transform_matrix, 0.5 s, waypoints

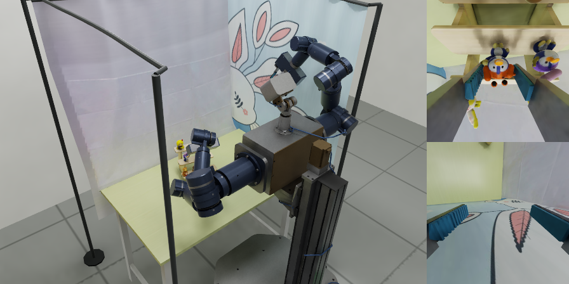R 378 -398 491, 55 1 -84, 84 1 55, 92. L 559 5 145, 68 -21 -71, 30 95 0, 42. Camera -773 1010 1345, 63 -53 -56, -64 -77 0
right matrix: -0.014 0.835 0.550 0.378 1.000 0.009 0.012 -0.398 0.005 0.550 -0.835 0.491; gripper: 0.092
left matrix: -0.673 0.300 0.676 0.559 0.213 0.954 -0.212 0.005 -0.708 0.002 -0.706 0.145; gripper: 0.042

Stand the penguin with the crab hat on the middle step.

right matrix: -0.015 0.835 0.550 0.378 1.000 0.010 0.011 -0.398 0.004 0.550 -0.835 0.491
left matrix: -0.675 0.292 0.677 0.559 0.207 0.957 -0.205 0.007 -0.708 0.002 -0.706 0.139; gripper: 0.056
